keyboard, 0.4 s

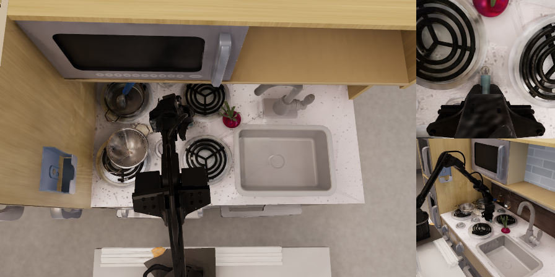R -5 835 226, 18 98 3, 19 -1 -98, 13. Camera 917, 7 97 22, 100 -7 0

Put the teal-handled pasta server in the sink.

> d8 r5 w2 q1 x13
